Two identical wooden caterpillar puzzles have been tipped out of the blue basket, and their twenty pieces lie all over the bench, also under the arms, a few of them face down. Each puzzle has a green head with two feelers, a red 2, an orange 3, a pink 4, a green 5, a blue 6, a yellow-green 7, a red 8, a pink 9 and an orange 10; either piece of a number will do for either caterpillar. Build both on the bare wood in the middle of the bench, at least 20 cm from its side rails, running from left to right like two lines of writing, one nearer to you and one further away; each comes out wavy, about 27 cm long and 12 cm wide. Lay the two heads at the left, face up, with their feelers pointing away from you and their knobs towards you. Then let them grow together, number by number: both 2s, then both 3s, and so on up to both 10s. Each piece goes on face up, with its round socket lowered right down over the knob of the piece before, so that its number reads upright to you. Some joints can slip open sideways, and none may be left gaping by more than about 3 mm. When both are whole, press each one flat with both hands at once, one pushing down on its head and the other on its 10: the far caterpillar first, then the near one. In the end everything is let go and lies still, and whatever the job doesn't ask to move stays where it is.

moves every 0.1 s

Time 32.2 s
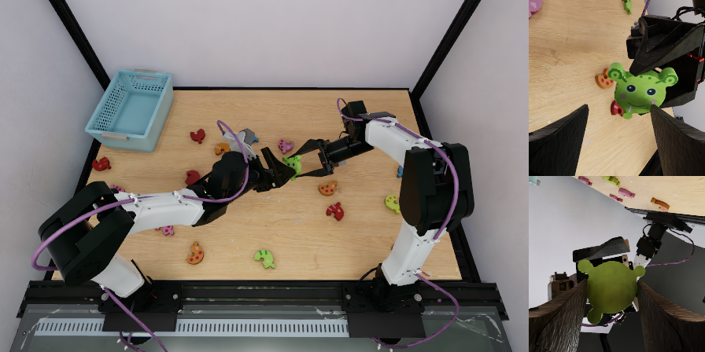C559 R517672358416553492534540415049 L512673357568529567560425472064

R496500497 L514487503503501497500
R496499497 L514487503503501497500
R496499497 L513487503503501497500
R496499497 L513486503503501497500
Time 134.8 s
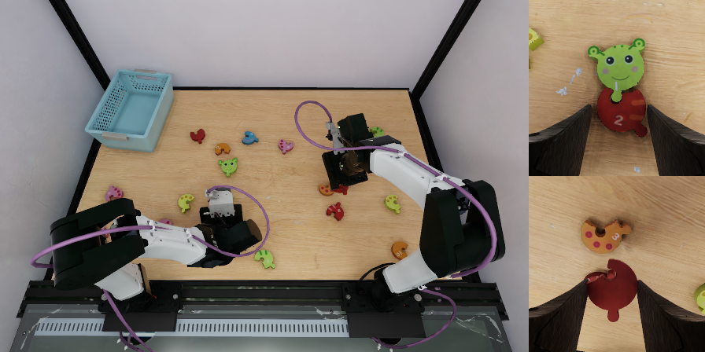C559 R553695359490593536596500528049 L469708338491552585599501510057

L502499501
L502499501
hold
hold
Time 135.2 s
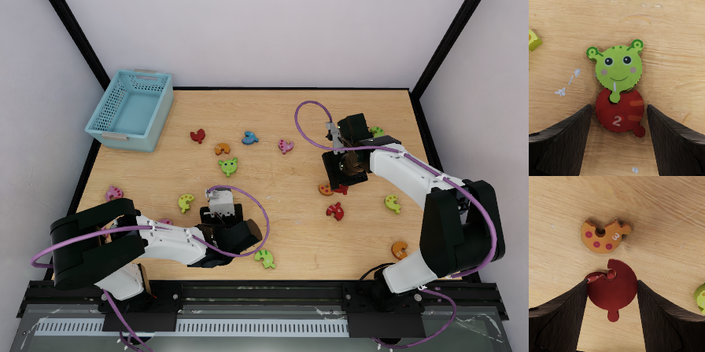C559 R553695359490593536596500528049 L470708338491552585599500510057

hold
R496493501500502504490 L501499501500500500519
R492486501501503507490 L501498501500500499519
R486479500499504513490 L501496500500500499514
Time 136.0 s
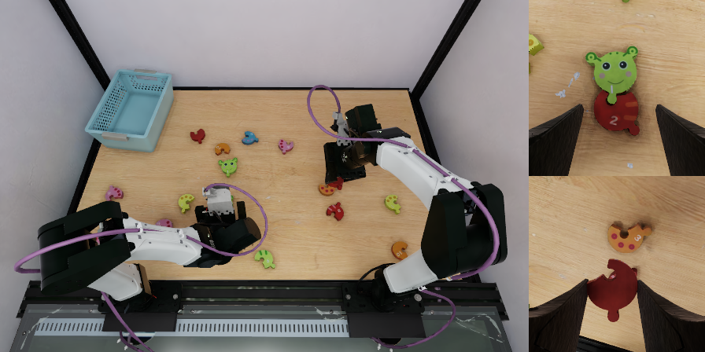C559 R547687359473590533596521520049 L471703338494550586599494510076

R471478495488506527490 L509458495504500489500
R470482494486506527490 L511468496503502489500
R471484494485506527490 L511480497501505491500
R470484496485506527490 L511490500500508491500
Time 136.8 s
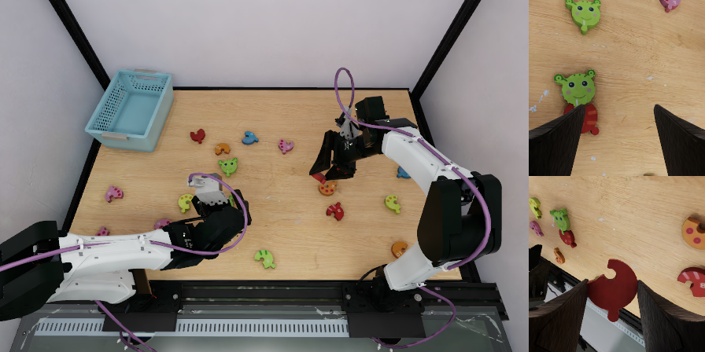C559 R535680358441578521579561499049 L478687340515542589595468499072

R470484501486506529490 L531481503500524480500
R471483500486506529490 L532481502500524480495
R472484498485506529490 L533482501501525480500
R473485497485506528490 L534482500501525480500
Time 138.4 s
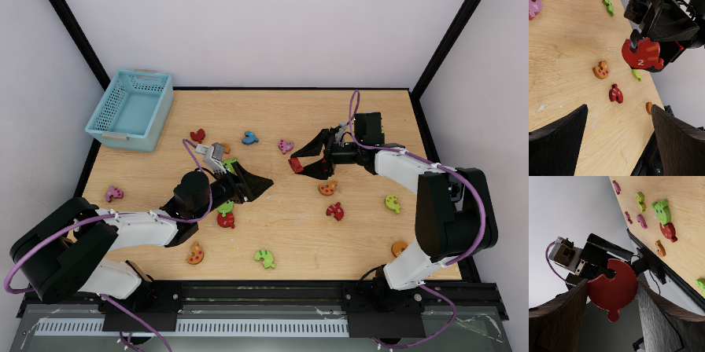C559 R518670361409536521526588460049 L499672349576512564546421461066

R493498491498496505490 L514484499502512489500
R494497492499496504490 L514482498502512489500
R495497492499496504490 L514481499503512488500
R495498491499496503490 L513484499502512489500
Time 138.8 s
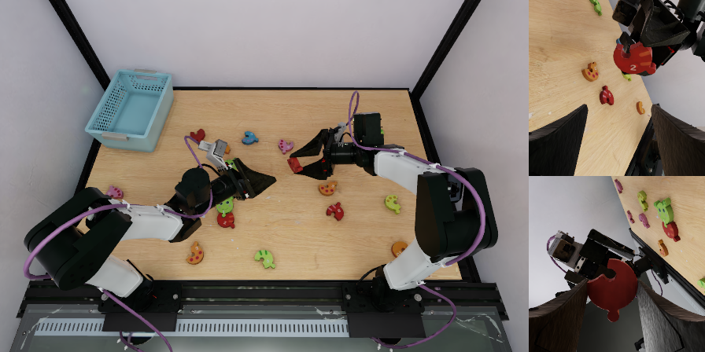C559 R517669361409535520525588459049 L501671350579507560539417459066

R495499491499496503490 L511486498502510491500
R496499492499497502490 L510487498502509492500
R497499495500497502490 L508487497502508494500
R499499498 L507490496502507495500
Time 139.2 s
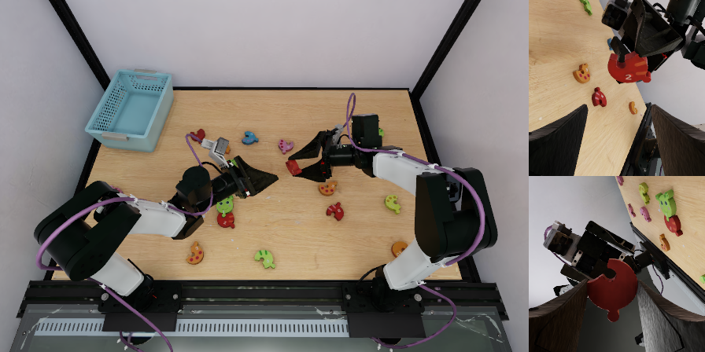C559 R516669359407533518524588459049 L503670351581504558534416458066

L505491496502506496500
L505492497502506497500
L505493497502506497500
L504495497502505498500
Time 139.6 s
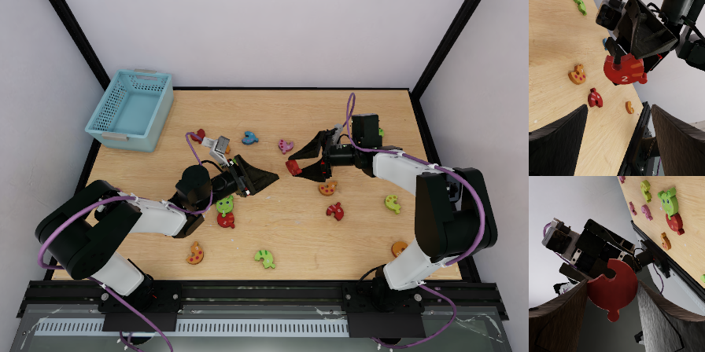C559 R516669359407532517523588460049 L504668351583501556531415456066

L503497497501504498500
L502498497
hold
hold
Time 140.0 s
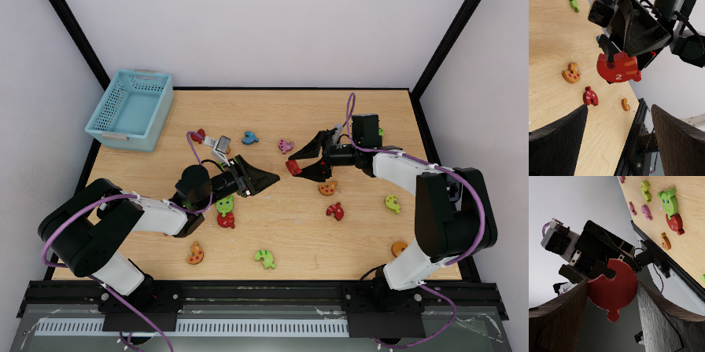C559 R516669359407532517523588460049 L504667350585500553528415455066

hold
hold
L499501501
hold
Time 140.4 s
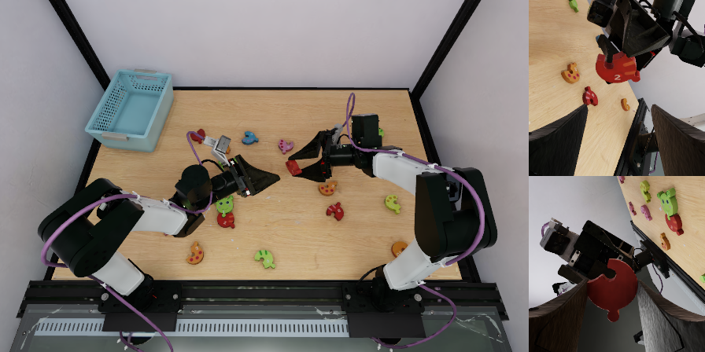C559 R516669359407532517524589460049 L504667350585500553528415455066

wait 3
L505502505500499501500
L512504508501498501500
L518507511499499502500
L520511512498499503500
L521508509
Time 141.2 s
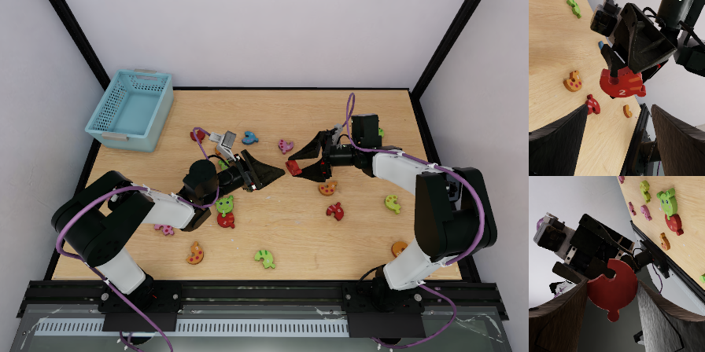C559 R516669359407532517524589460049 L508668355584499554528415455066

L520507507
L514508502498500503500
L512508501498500503500
L511508501498500502500
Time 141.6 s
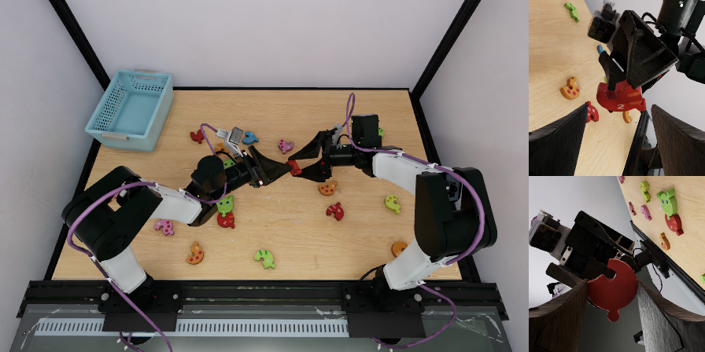C559 R516669359407532517524589460049 L512667357584499554528415455066

L510508501
L510508501
L510506500
L510504499499501502500
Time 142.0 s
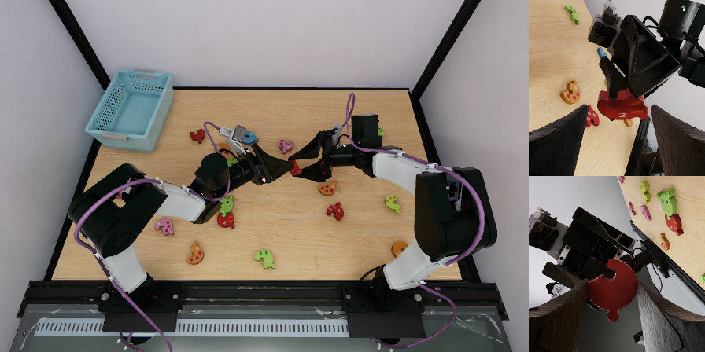C559 R516669359407532517524589460049 L513667359584499555528415455066

L511505499
L510508498
L510508498498501502500
L508508497
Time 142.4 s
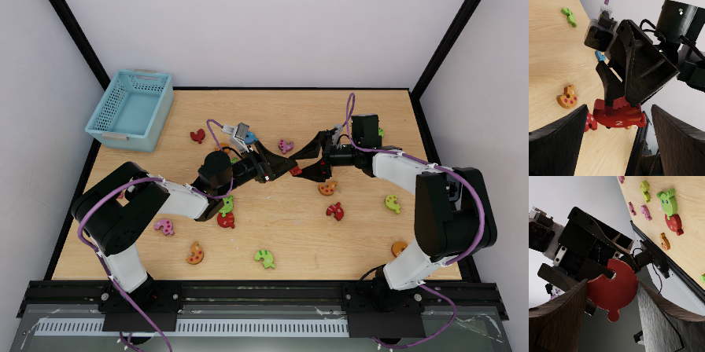C559 R516669359407532517524589460049 L516666360584498554528416454066

L507508497
L506507496
L505506496
L505506495
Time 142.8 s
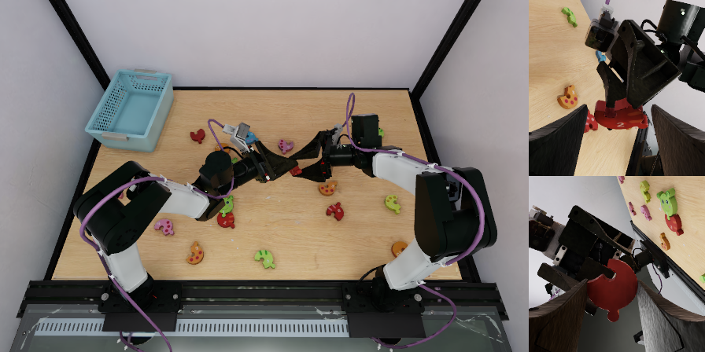C559 R516669359407532517524589460049 L516667360584498554528416454066

L505507495
L504507496
L502506498
L500504500
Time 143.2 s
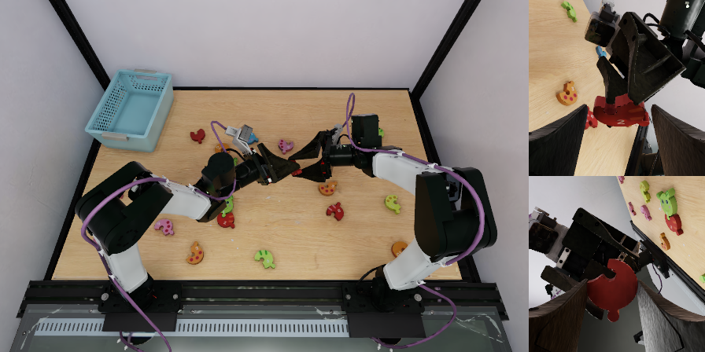C559 R516669359407533517524588460049 L517668359584500554528415455066

hold
hold
hold
hold
hold
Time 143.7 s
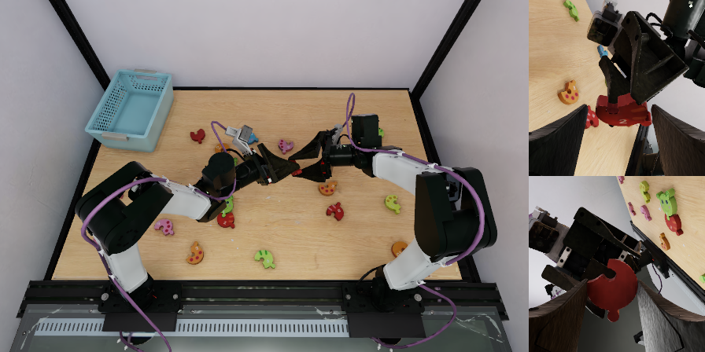C559 R516669359407533517524588460049 L517669359584501554529415456066

L500498500501500500470
L500499500501500500470
L500499500501500500479
L499500500501500500487
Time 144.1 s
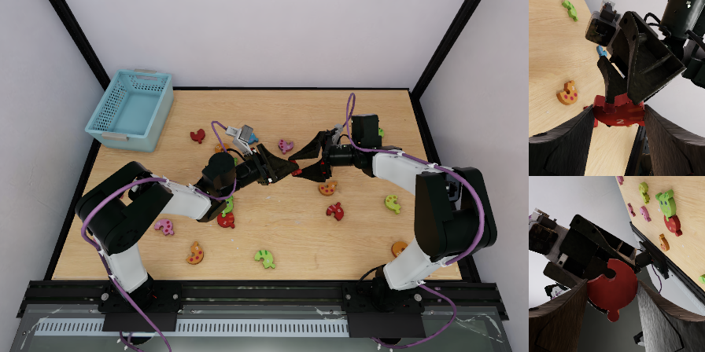C559 R516669359407533517524588460049 L517668359584500554529415455049

R500498499 L499500500501500501487
R500498499 L499500500501500501487
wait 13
R499499499499500500514
R499499499499500500514
R502501499498500500512
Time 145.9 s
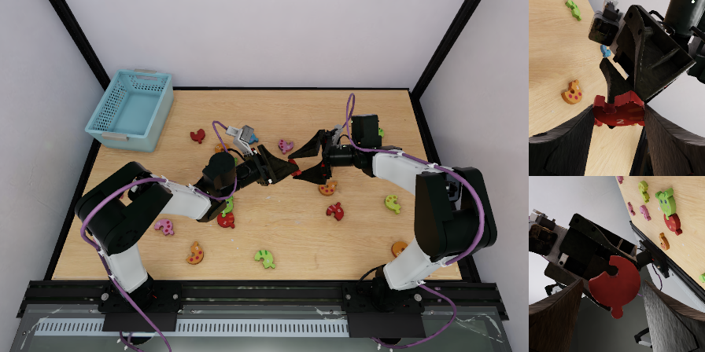C559 R516669358407533516524588459061 L517670359584502554531417454049

R504501499498500500500 L500497500498500497490
R513502506 L499493498498500496490
R520504511499499500500 L497492496499501495490
R527504518 L490490492499501495490
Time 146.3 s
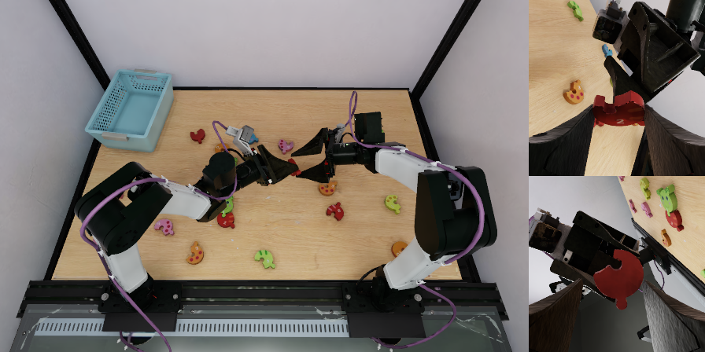C559 R518668359407533515524587457062 L517670359584502554532417453049

R529507520501500499500 L483489488500501495490
R526506510503502499500 L482499488497501499490
R523504501505505499500 L485506493495500503490
R528507494504509499500 L485513499493499509490
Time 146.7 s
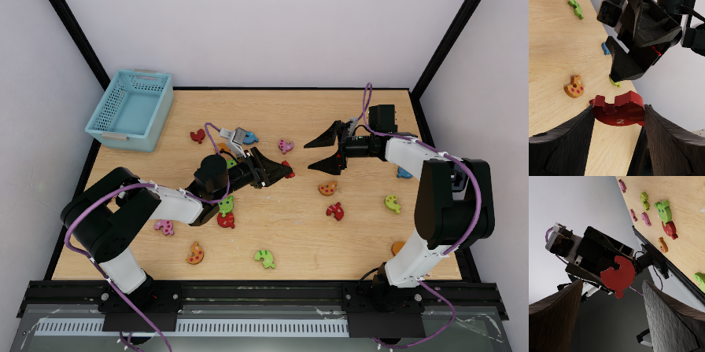C559 R528668365408533520522588458062 L513668356584503554533417454049

R534510490503513499500 L483523501491498515490
R536511490503514499500 L477528503490497520490
R534512492503514499500 L473531504489496524490
R528512494502512499500 L471532504489496526490
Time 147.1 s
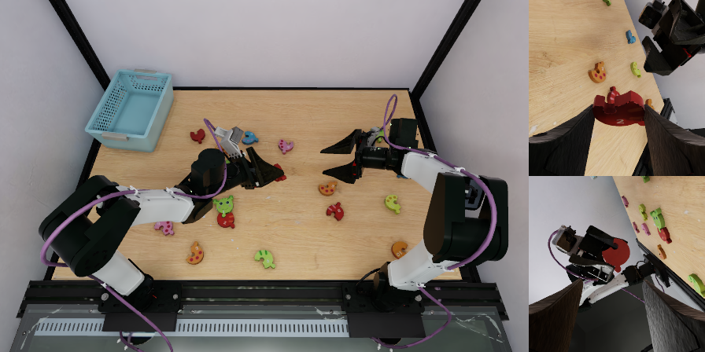C559 R537670363411532532517589457062 L507673357581518556546421460049

R525513494501511499500 L470530505489495527490
R522512495501509499500 L470529505489495527490
R519512494501508499500 L468529505489495527490
R516512494501507499500 L467533505488494528490
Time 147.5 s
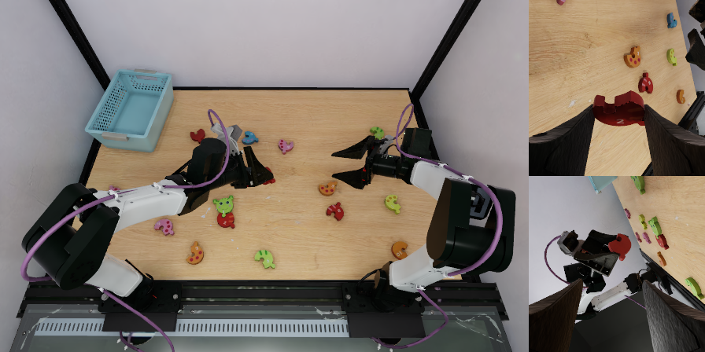C559 R545672361415532541511588454062 L498680358570545555567433469049

R513512494501506498500 L466535504488494529490
R512511495501506498500 L466535504488494529490
R511510496501505498500 L466535504488494529490
R510510496501505498500 L465535505488494529490
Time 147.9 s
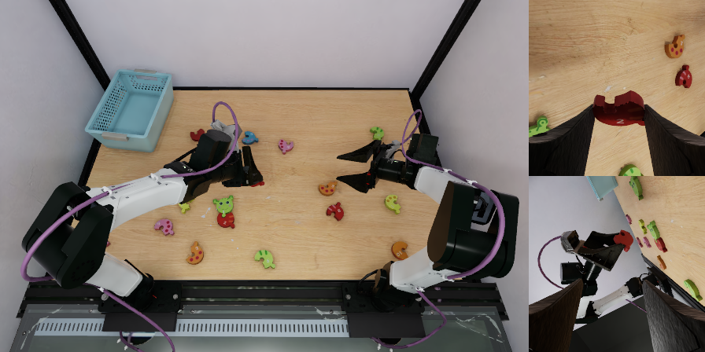C559 R549673361417532545509588453062 L491686359555564553583450476049

R508510496501504498500 L464536504488493529490
R505509496501503498500 L463534503488493529490
R503508496 L462531504489493529490
R502508497 L463529505489493528490
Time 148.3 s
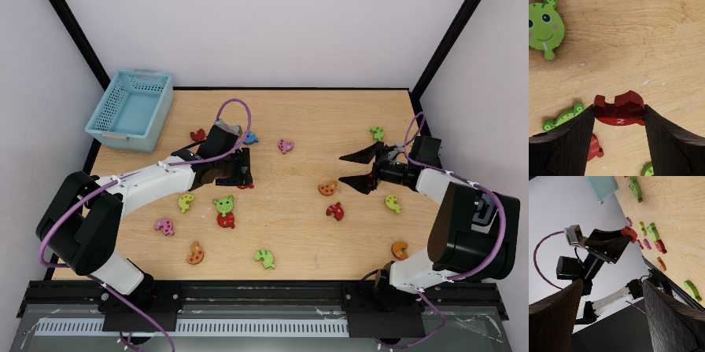C559 R550674360418532547508588453062 L483692361534580549594470483049

R502508497 L463528505489493528490
R502508497 L466527505490493526490
R502508497 L469525505491493524490
R502507498 L475524508493494519490
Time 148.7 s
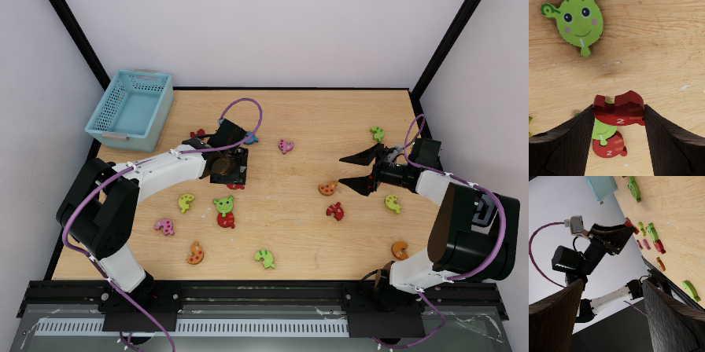C559 R550675359418532547508588453062 L476698363515589544599490487049

R502504500 L480523511495495514490
R501502501 L485518509497496509490
R501502501 L490515511499496506490
L495512513500496503490
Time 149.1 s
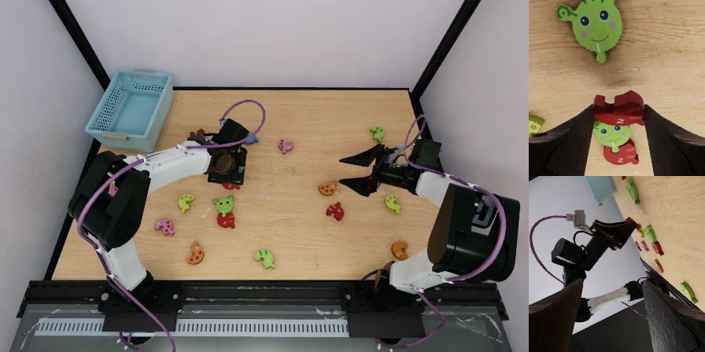C559 R550676359419533548508589454062 L473701365508590542599497488049

L498512515501496502490
L499511514501496501490
L498511513501497501490
L498511512500497501490
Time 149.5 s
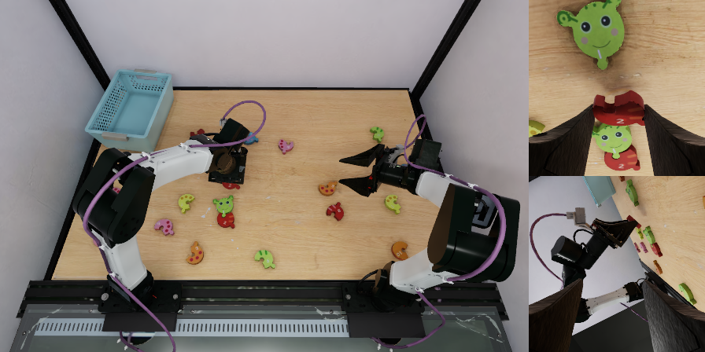C559 R551676360419533548509589454062 L473703366507591542599498489049

L498510512500497501490
L498512511500497501490
L498512510500497501490
L498512509499497501490
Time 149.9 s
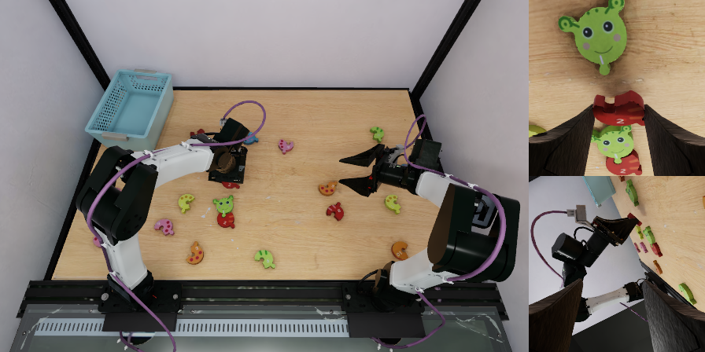C559 R551676360419533548509589454062 L472704367506591541599499489049

L498511509499496501490
L498510508499496501490
L499508507500497501490
L499507506500497501490
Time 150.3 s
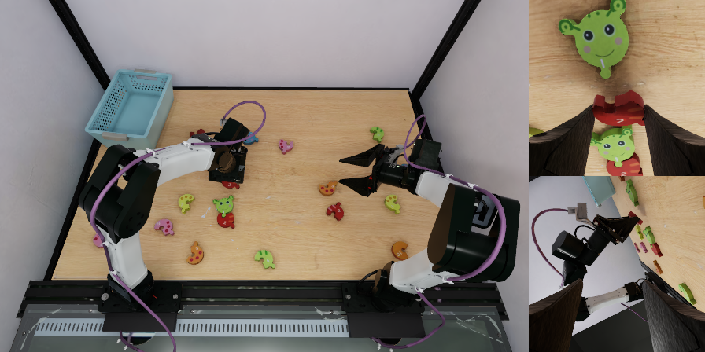C559 R551676360419533548509589454062 L472705368505591541599499489049

L498507506500497501490
L499507506500497501490
L498507505500497501490
L498504505500497500490
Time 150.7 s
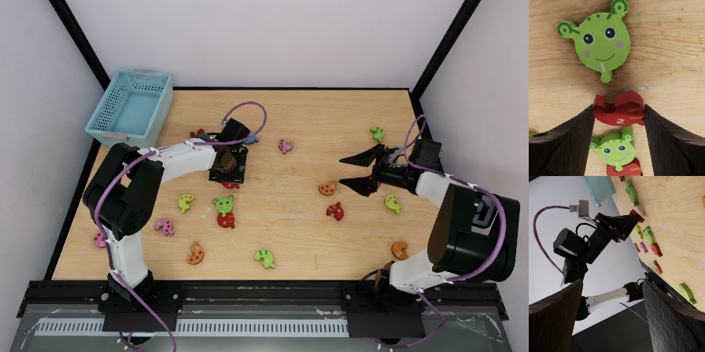C559 R551676360419533548509589454062 L472707368504592540599500489049

L499501504
L500499503
L501499501
hold
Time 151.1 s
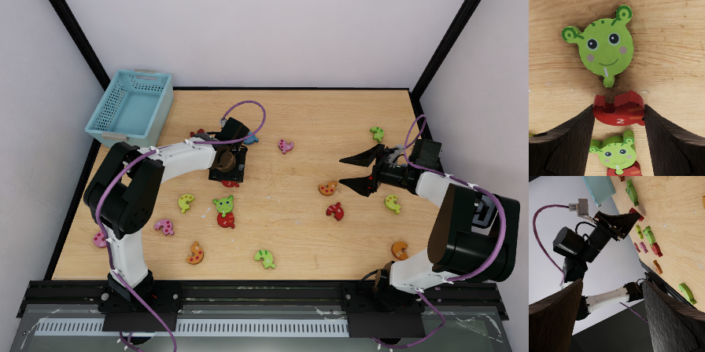C559 R551676360419533548509589454062 L471707369504591541600500491049

hold
hold
R499505498497498498506 L501501501503499501490
R499511497495496496506 L501503504506499502490
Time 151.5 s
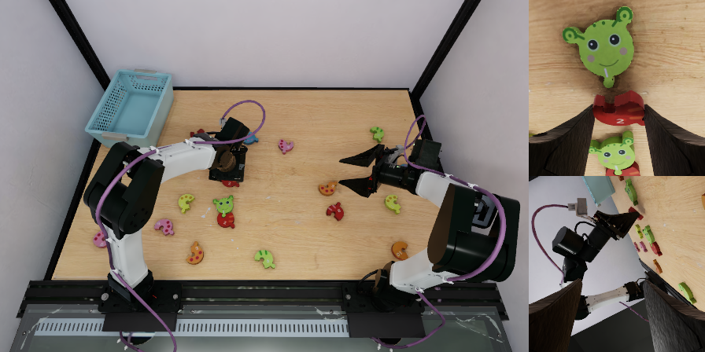C559 R550677359419534547510588453065 L471707370503591542600500492049

R498514497496492491511 L501505504505499502490
R498513499499488486507 L499508502
R499511501503484481511 L497511496
R497511500504481478507 L497513493498501502490
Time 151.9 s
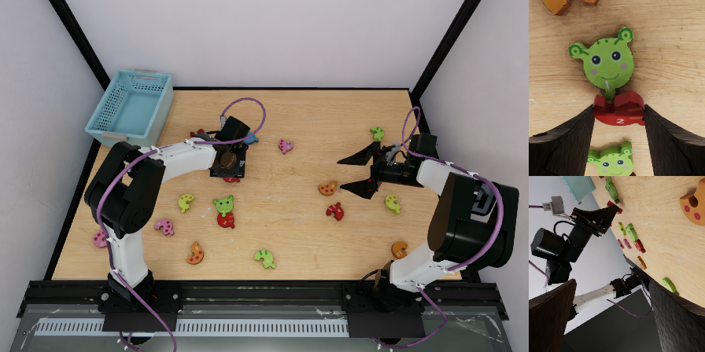C559 R551680359419542541521585452076 L472706373503588547600500494049

R498514499503480477510 L496512493497501502490
R499516498502480476506 L496512493497501502490
R500516498502480476500 L496511494497502502490
R500515499502480476500 L497509494497502502490
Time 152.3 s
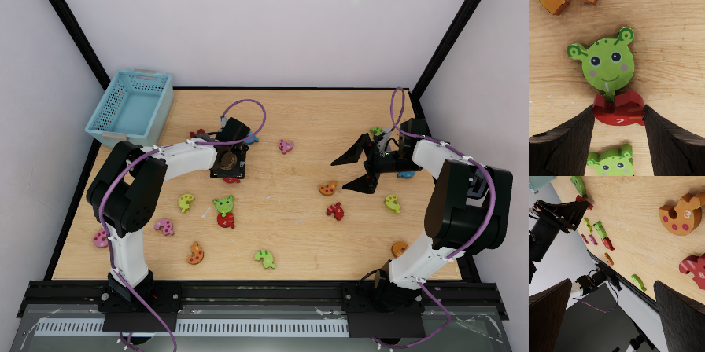C559 R550684360424560526549579463085 L472708373502589546600500494049

R501515500502480476500 L497508496497502502490
R502515501502480476500 L497507498498502501490
R502515501502480476500 L498506499498502501490
R503514501502481476500 L498503500
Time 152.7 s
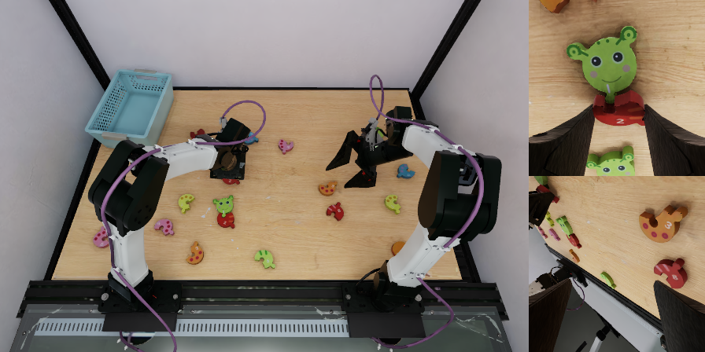C559 R549688361435574515571567477085 L471709373502589545600501494049

R503514502502481476500 L499502501
R504513503502481475500 L500500501
R505513504502481475500
R505513504502481475500
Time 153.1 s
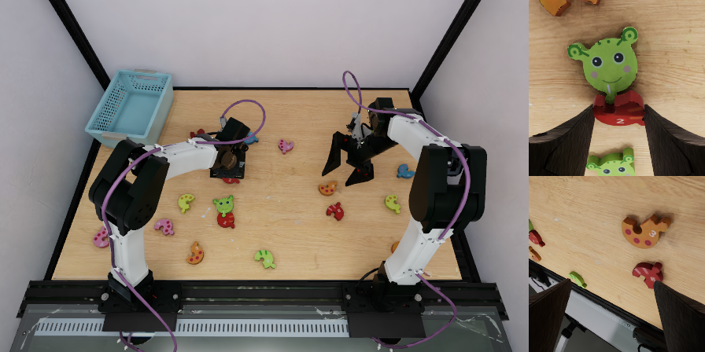C559 R549691362450586506586550493085 L471709374502589546600501495049

R505513504502481475500
R506512505502481475500 L499502498498502501490
R506511506503482475500 L500501498
R506511507503482475500 L500501498
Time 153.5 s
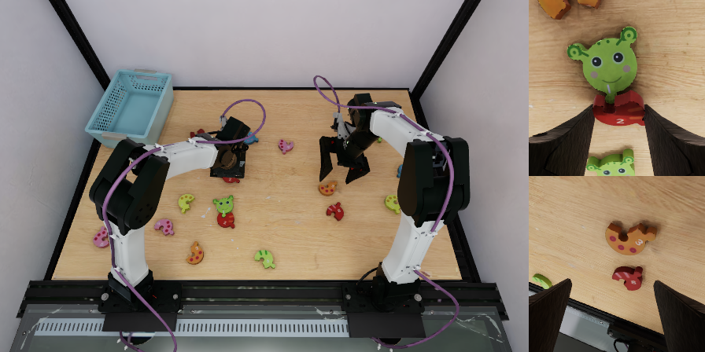C559 R549695363466594500594534509085 L471709374502589546600501494049

R506510507503483476500 L499501497
R505509508503483478500 L499502496
R505506507503487482500 L499502496
R505504507503489484500 L499501497
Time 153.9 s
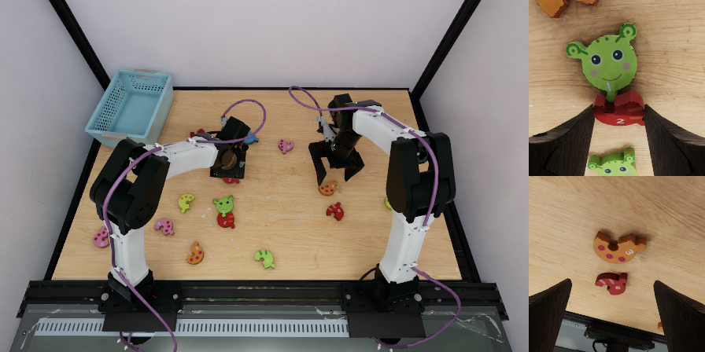C559 R549699364486599499595514527085 L471709374502589545600501493049

R503503507503490485500
R502501508502492488500
R500501506502493490500
R499500505501495492500
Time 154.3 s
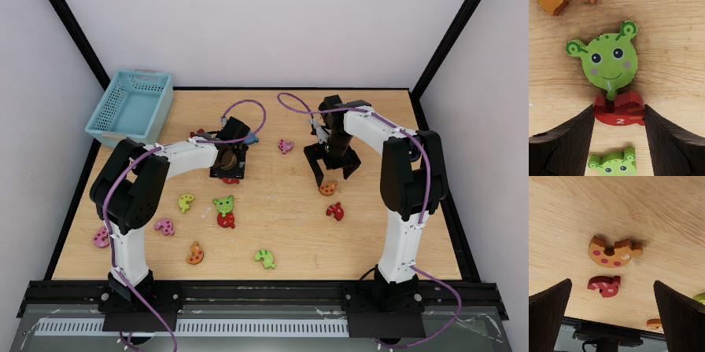C559 R548700365494600499594506534085 L471709374502590544600502493049

R500499504501496494500
R500498504501497496500
R500498504501498496500
R500497504501499497500
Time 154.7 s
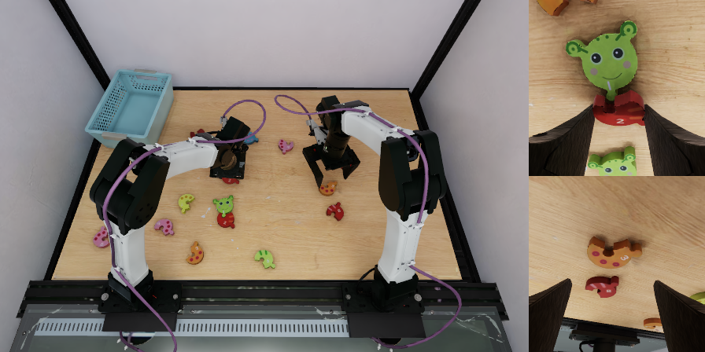C559 R548701365496600499593504536085 L471709374502590544600502493049

R500497504501499497500
R500497504501499497500
R499498504
R500499502
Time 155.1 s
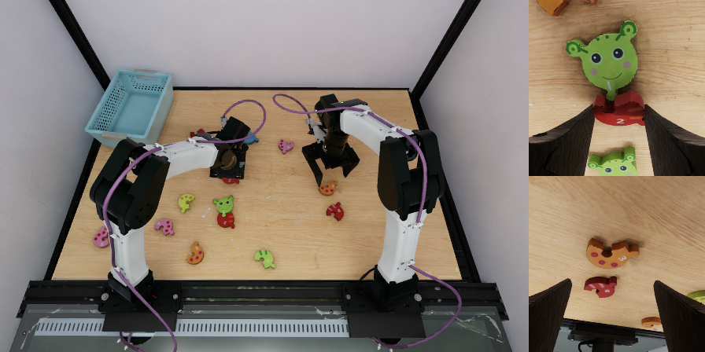C559 R548700366498600501593502537085 L471709374502590544600502493049

hold
hold
hold
hold
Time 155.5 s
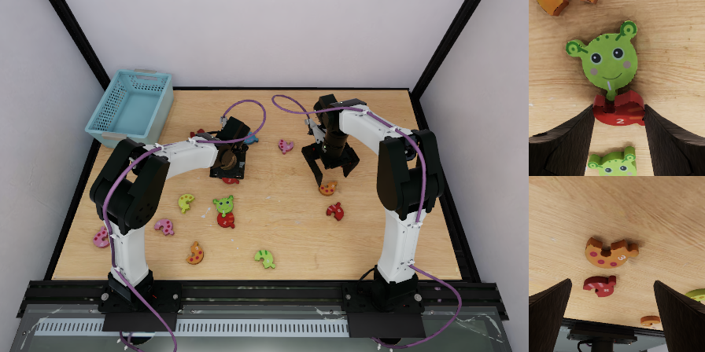C559 R548700366499600500593501537085 L471709374502590544600502493049

hold
R498509502501502501500 L501499500
R497516503502503501500 L503498500
R497518503503503501500 L503497500500499500490
R498521501502503501500 L502500501
R499521498500502501500 L501501503
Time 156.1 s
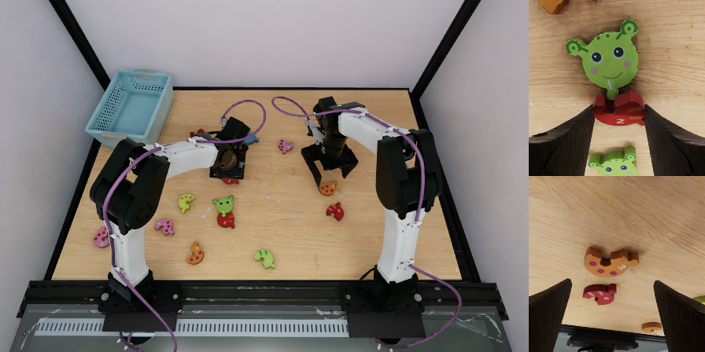C559 R548703367499600502593500536085 L471709373502590544600502493049

R499519498 L501502504
R500518497 L502502504
R500517496 L502501504
R500514496 L501501504
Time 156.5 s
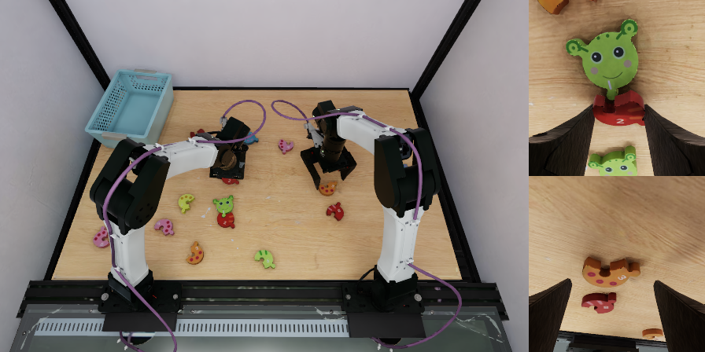C559 R548707367499600502593500536085 L471709373501590544600502493049

R500514496499501500500 L502501505
R500514495 L502500506
R501514494 L502500506
R501513493 L501500504
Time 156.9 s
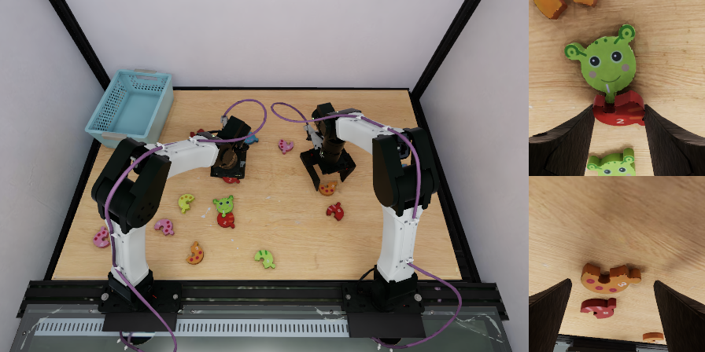C559 R548709367499600501593501536085 L472709374502590544600502493049

R501510494 L500500502
R500508495 L499500502
R500507496 L500500502
R500507495 L499500502
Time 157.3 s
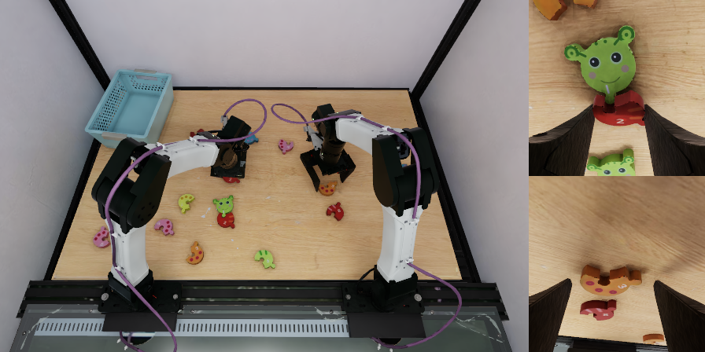C559 R548710366499600502593501536085 L472709375502590544600502493049

R500507495
R500506495
R500503498
hold
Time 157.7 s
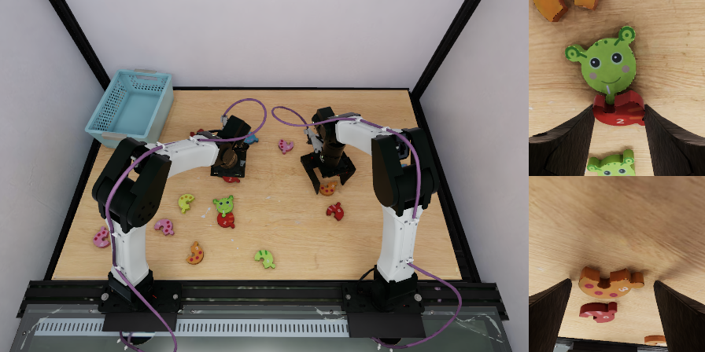C559 R549711365499600501593501536085 L472709375502590544600502493049

hold
hold
hold
hold
L501501500500501501509
